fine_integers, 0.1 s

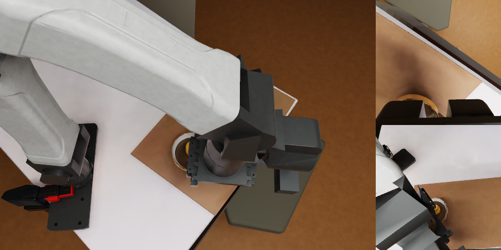R 212 -14 40, -2 11 -99, -14 -98 -11, 4. Camera 194 -181 536, 3 45 -89, 100 -6 1
21168,-1389,3988,-30265,2155,350,416

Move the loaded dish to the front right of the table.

16529,-5471,4576,-29595,6885,-148,0
